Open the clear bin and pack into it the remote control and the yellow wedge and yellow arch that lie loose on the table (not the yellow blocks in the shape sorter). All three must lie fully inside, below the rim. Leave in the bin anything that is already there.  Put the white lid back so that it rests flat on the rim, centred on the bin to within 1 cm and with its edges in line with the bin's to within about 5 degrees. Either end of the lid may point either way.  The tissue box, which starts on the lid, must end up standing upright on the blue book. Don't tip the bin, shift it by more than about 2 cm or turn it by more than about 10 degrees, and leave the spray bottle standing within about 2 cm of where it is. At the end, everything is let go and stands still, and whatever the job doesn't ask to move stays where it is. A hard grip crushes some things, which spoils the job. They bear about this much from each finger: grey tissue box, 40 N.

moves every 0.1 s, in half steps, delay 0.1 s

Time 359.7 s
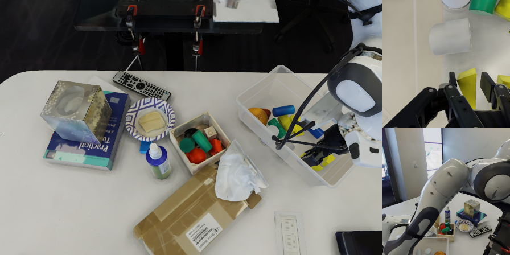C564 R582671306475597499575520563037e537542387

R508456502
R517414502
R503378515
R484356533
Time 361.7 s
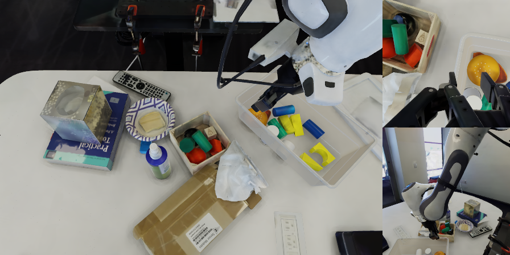C564 R544639333468594512566513574037e521492397

R410486547506488501500
R410490544506488501500
R411492542506488501500
R411496542506490501500
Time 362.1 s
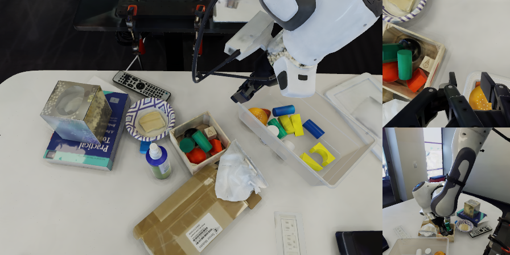C564 R531638340464592516561510579037e517488398

R412498540506490501500
R413500539506490501500
R413500537504488500500
R413502537504488500500
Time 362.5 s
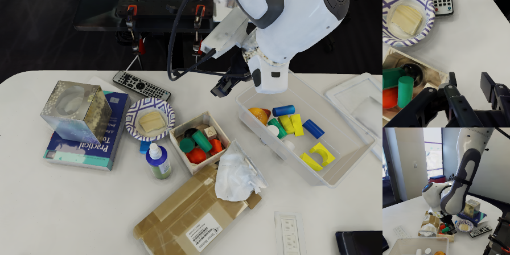C564 R518640347461590520556506583037e514486399

R413504537504490500500
R413504537502492501500
R414506535502492501500
R416506536500492500500
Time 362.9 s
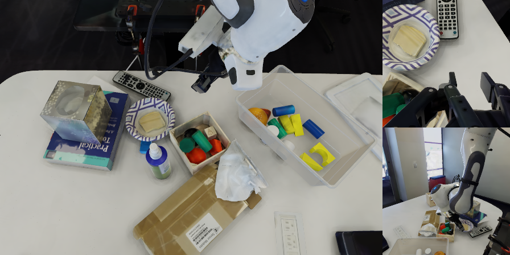C564 R505642353457588522551503586037e511485398

R416508536501494498500
R418508537499496497500
R417510534499496497500
R419512535
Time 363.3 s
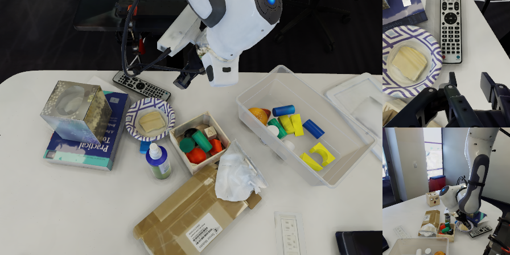C564 R492645359455586523548502588037e508485398

R420518534497496496500
R422522534
R445518522
R451522519
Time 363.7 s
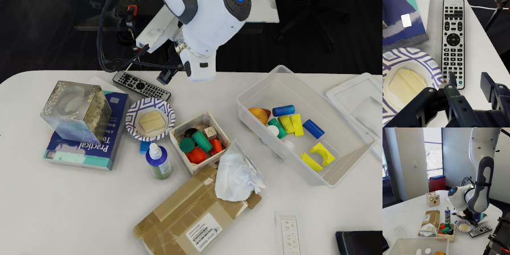C564 R480647364454586523546501589037e506485396

R456526514
R456528514496500498500
R466522508
R471522507
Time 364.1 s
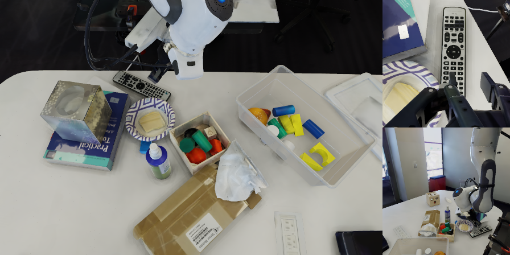C564 R474651368454585524546500589037e505487394

R476522503495502497500
R477522501495502497500
R477520501494502499500
R479518500494504499500
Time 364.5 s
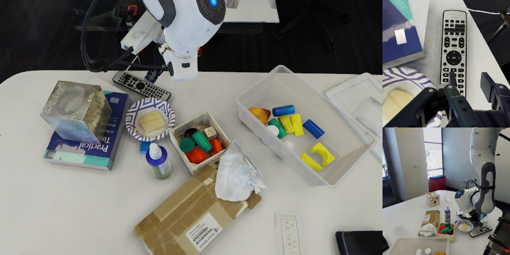C564 R471653369454585524545499589037e505489392

R480518498494504499500
R480518498494504499500
R481516497494504499500
R485512494492504498500
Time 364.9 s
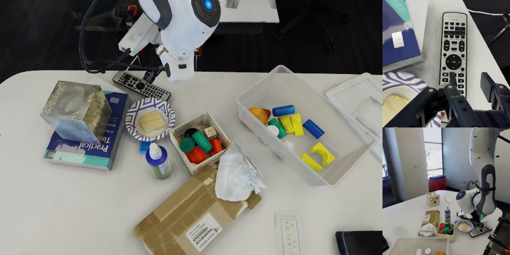C564 R469655371454585524545499589037e505491391

R489508491492504498500
R491506491492504498500
R491504491494504499500
R491502491494506499500
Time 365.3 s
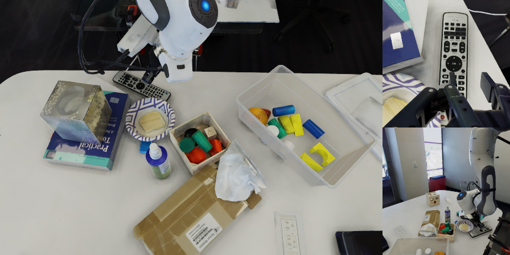C564 R469656371454586524544499590037e505492390

R493502492494504499500
R496502495
hold
hold
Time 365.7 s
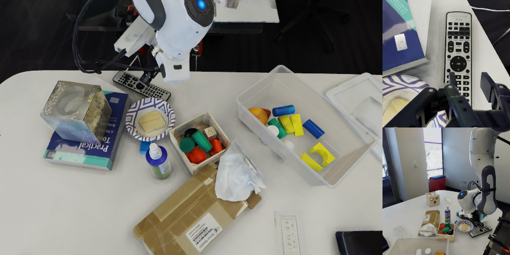C564 R468657370455586522546501589037e505492390

hold
hold
hold
R495512504500500500530
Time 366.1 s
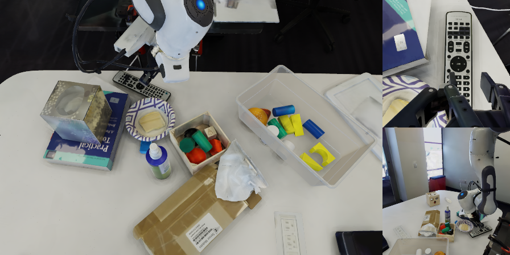C564 R468657370455587522546501589037e505492389

R487524507500500500530
R481536510500500500527
R476544510501500503517
R473548508501500503508
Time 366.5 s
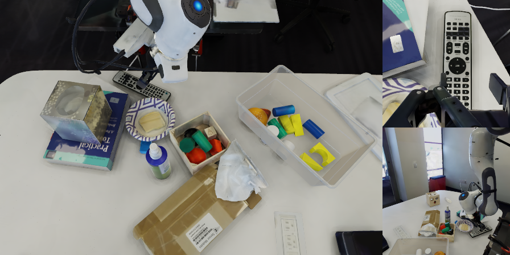C564 R466660371456587522546501589062e506495388

R474550502
R474548497
R476544494
R479538493
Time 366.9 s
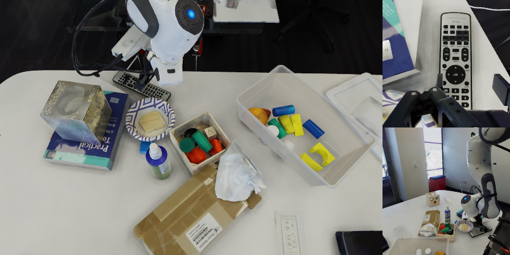C564 R463666374455587523547501588066e507501384

R482528490
R485522490
R488520489
R488520489
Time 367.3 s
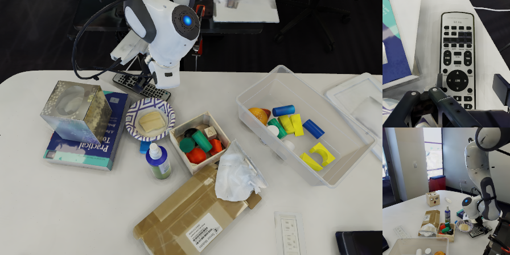C564 R461670375455586523547501588066e508505382

R487522491
R486522492
R487518491
R490516492
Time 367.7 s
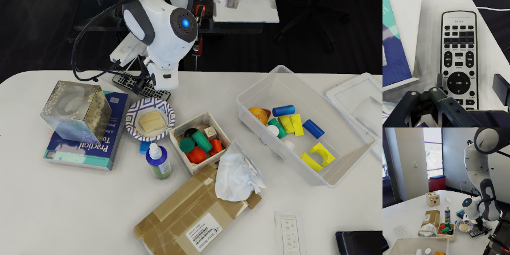C564 R460671375455586522547501588066e508507381

R492516493
R493514496
R493514496
R495514497
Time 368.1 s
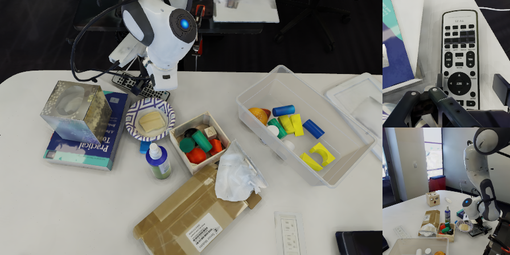C564 R460672374455586522547502589066e508508380

R498512499
R502508501
R504502502
R506498501
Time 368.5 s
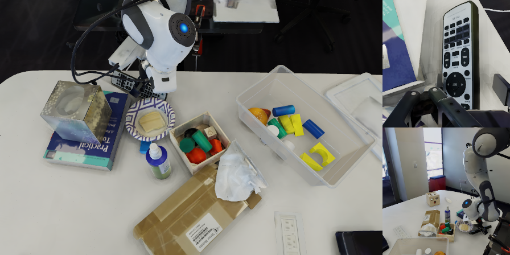C564 R458674374454586522546502589066e508510380

R505494498
R504492493
R501490494
R502490496
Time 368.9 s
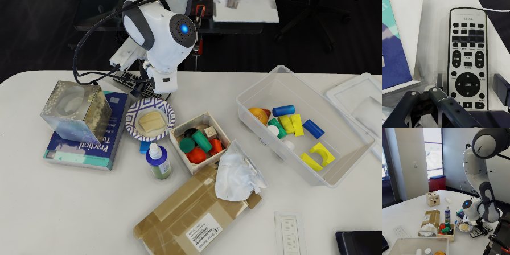C564 R459674374454586522546501589066e508511379

R501490498
R501490498
R502492501
R501492503
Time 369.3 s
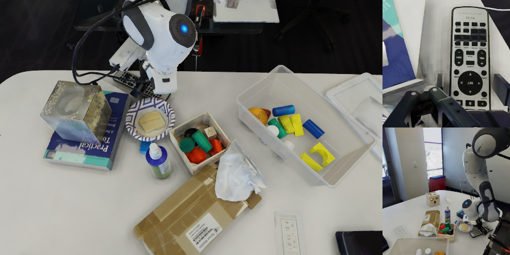C564 R459674373455586522546502589066e508510379

R502494505
R501496507
R500496509
R499498506
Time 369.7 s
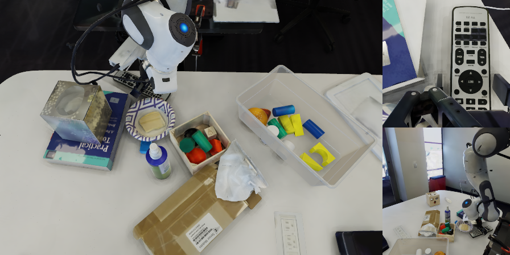C564 R459673373455587522546502589066e508510380

hold
hold
hold
hold
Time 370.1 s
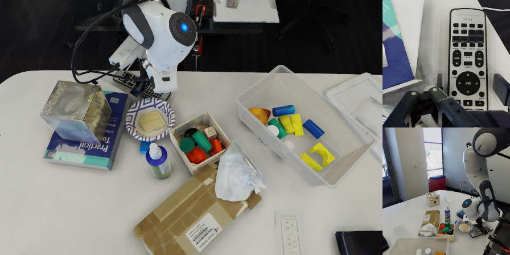C564 R459673374455586522547502588066e508509380

R498500499500500500460
R498500499500500500460
R498500499500500500460
R498500499500500500460
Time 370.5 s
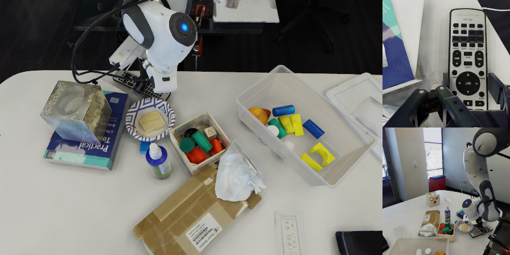C564 R459673374454586522547502588051e508509380

R498500499500500500460
R498500499500500500460
R498500499500500500460
hold
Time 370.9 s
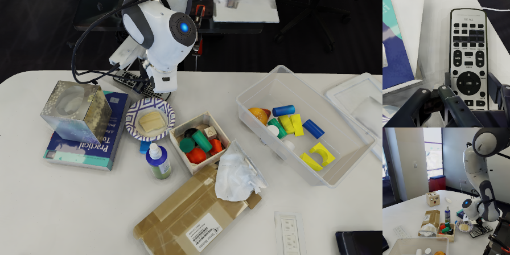C564 R459673374455586522547502588049e508509380

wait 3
R502496501500490500490
R505490503500480500490
R511480501500474500490
R516472500498472499490
R524458497498478499490
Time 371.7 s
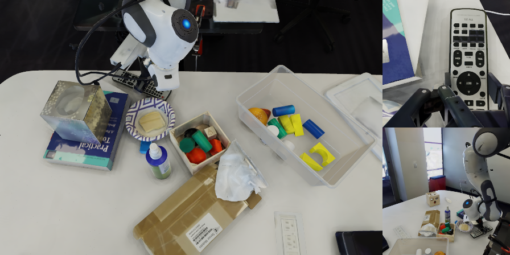C564 R459672374453586520540501592049e510509381

R529446493498484499490
R535428487496494498490
R535410483498500499490
R552392476
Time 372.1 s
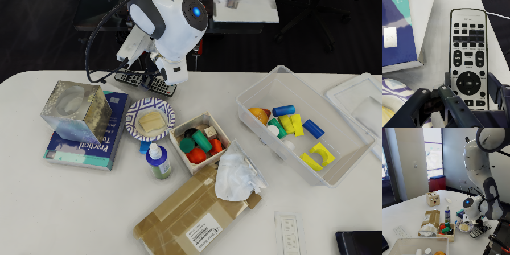C564 R464665372451586516533502594049e513501387

R574380474
R590392474500504496490
R594406479500504496490
R591426479500506496490
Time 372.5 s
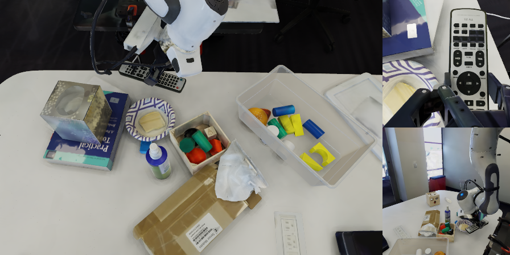C564 R473651367451586515534503594049e510488395

R587444479502508496490
R586458477502508496490
R586466468502510496490
R587472461501512498490
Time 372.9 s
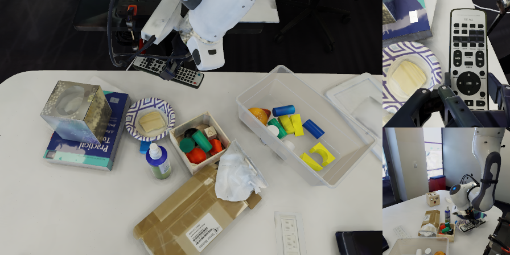C564 R485642364452586517537502593049e508481402

R589478458501512498490
R590482456501514498490
R593486455502516496490
R595490456502520496490
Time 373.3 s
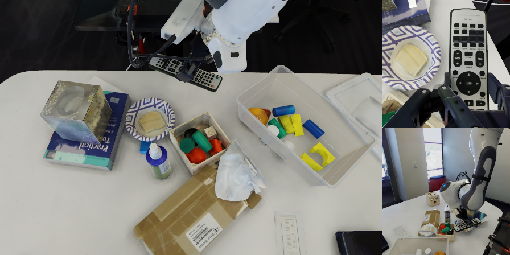C564 R497637358454587520543502590049e509480404

R596496455501522498490
R598502456501524498490
R599510454501526498490
R600516455500528500490
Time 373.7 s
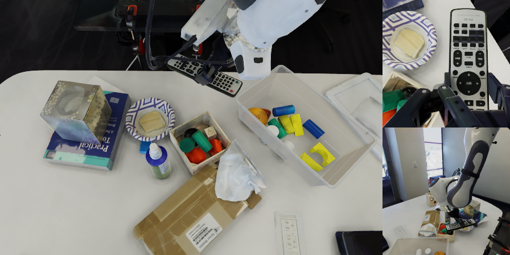C564 R510632352459588525552501585049e511480404

R603520454500528500490
R603522454500530500490
R605522455500530500490
R606524453499530502490
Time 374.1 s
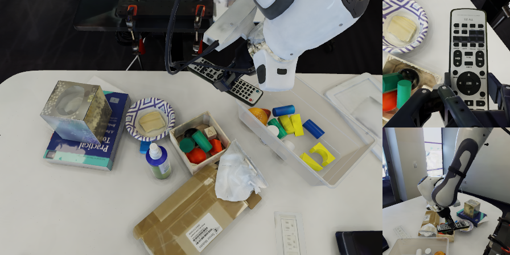C564 R522631346463588529562500578049e513484401

R607526454499530502490
R609528455499528502490
R611532456500528500490
R613536457500526500490
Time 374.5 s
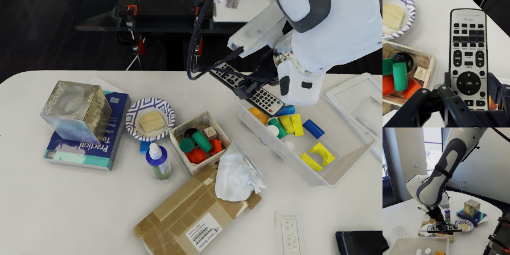C564 R535630339468589533572500570049e517489397

R613538457502526501490
R612542459501524503490
R613544460501522503490
R614550462501520503490
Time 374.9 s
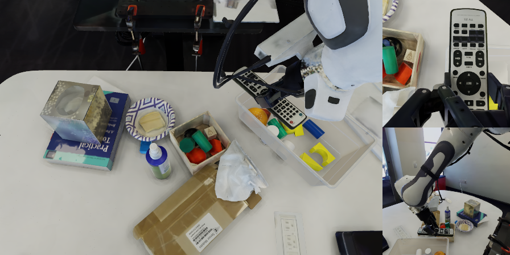C564 R548630333473589536579499562049e521497393

R616554463502518501490
R615560465502516501490
R613566469500514500490
R608578473501512503490
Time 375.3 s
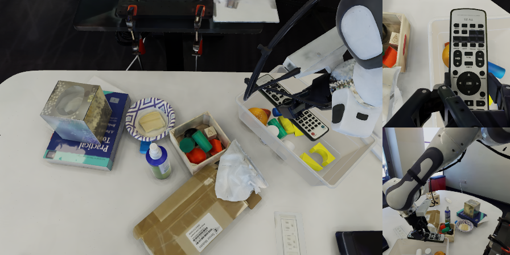C564 R561632327476589537583499556049e526507389

R605588480501512503490
R593604492501510503490
R583616502501508503490
R560620515502506501490
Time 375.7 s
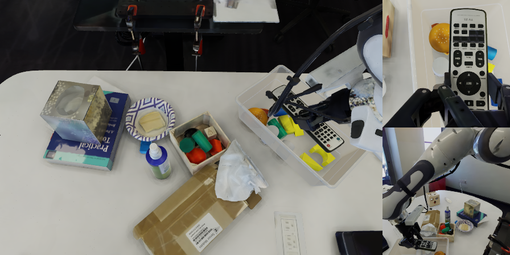C564 R572640324477589538585499553049e530520386

R542612523
R531598526
R529572518
R529562518498506499490
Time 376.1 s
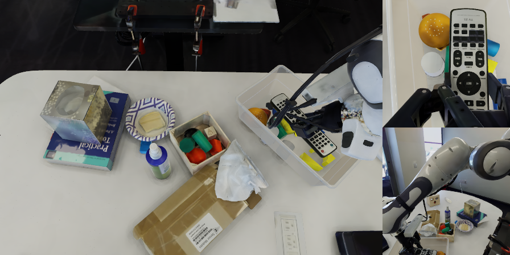C564 R575652326476589540585499553049e532530384

R528556520496506498490
R525556521496506498490
R523558524
R520556527
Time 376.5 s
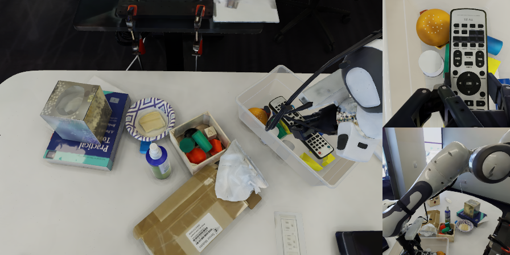C564 R575655326476589539585499553049e532532384

R519556528
R518554530
R518554530
R519548528
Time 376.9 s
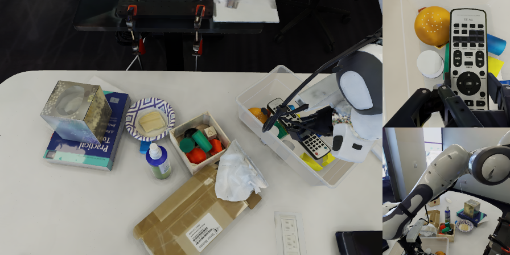C564 R574658327477589539585499553049e533533384

R520542527
R520536525
R521534523
R521534523
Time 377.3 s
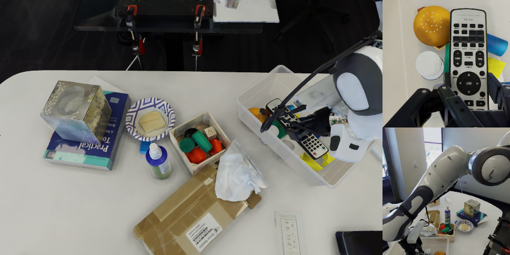C564 R574660327477589539585499553049e533534384

R521534523
R518530521
R510522515
R504510505
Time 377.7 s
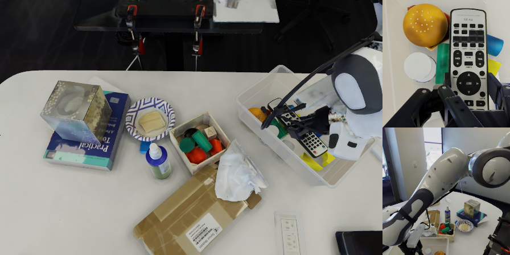C564 R577663330478589539586499551049e534535385

hold
R497498494
R497498494
R497498494
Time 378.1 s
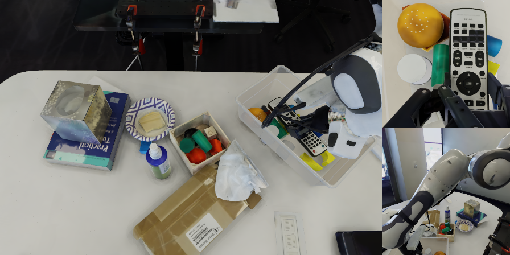C564 R577664331478589539586499551049e534536385

R498498495
R498498495
R499498497
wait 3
R500498500500498500516
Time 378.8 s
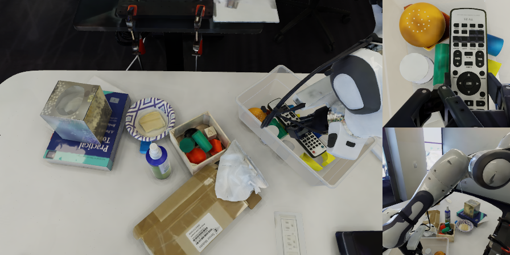C564 R577664330478589539586500550049e534536385

R500498500500498500516
R500498500500498500516
R500498500500498500509
hold
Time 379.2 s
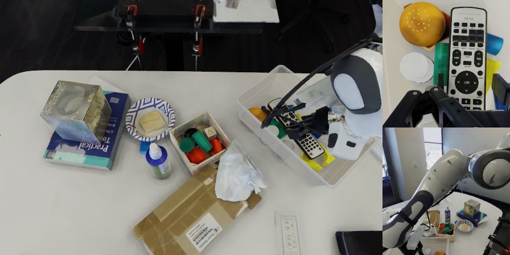C564 R577664330478589539586500550065e534536385

hold
hold
hold
hold
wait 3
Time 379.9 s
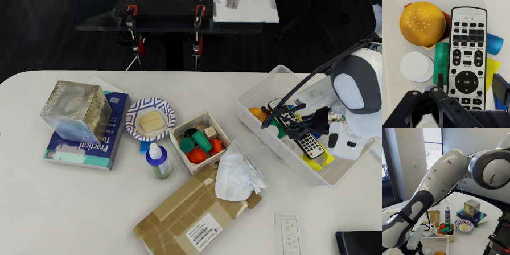C564 R577664330478589539586499551065e534535385

R508462486
R516424470
R532392463
R541374463
R558378482494502499500
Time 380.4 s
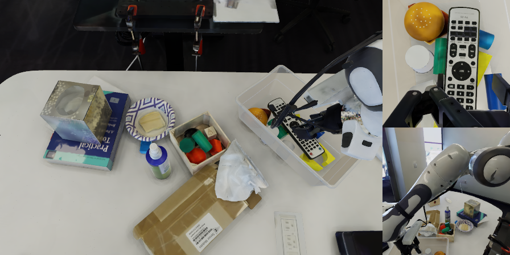C564 R580654326478590538586499551065e534533385

R571388500490504497500
R576414524487506495500
R574434541485508494500
R569458549483510493500
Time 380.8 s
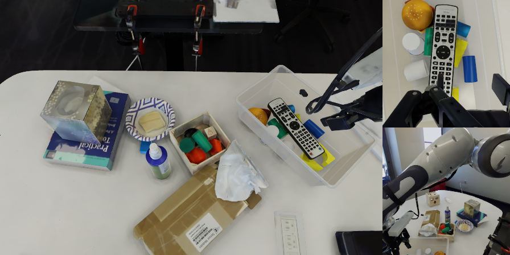C564 R591637323481593532585499553065e536526388

R567474553484512491500
R564492554484512491500
R565506552484512491500
R563522551482512490500
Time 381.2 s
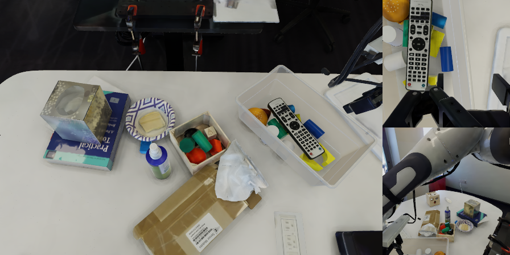C564 R604633329486596523586500551065e539517394

R563534548482512490500
R557544545482512490500
R553550541482512490500
R546552532484512491500
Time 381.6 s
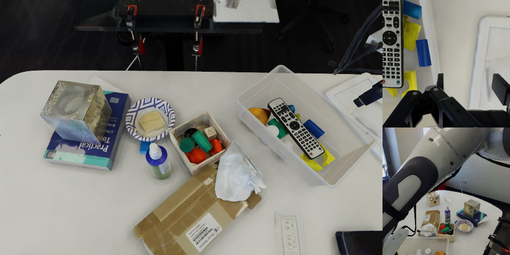C564 R615638335492599514587500549065e543515398

R538550526485512494500
R530548516487510495500
R517538507490510497500
R512534502490508497500
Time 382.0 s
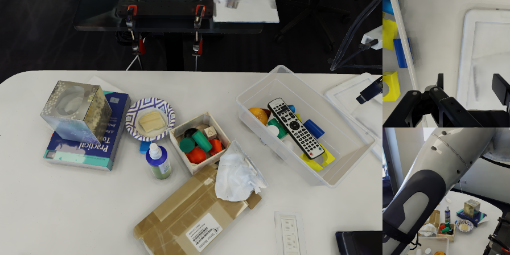C564 R622644340497600508588499547065e546516401

R512532500490508497500
R512530500491508500500
R511530501491508500500
R512530502493508501500
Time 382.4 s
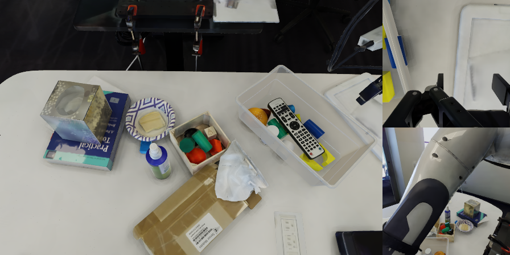C564 R624646341498600505588499547065e547517402

R511530501494508499500
R512528500494508499500
R510526499494508499500
R505522496494506499500
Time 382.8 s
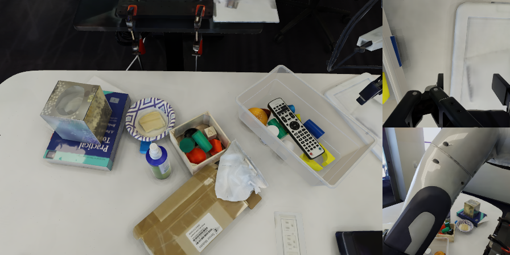C564 R626649342499600503589499546065e548518403

R503520495496506500500
R498516495496506500500
R498514495497506501500
R498514495497506501500
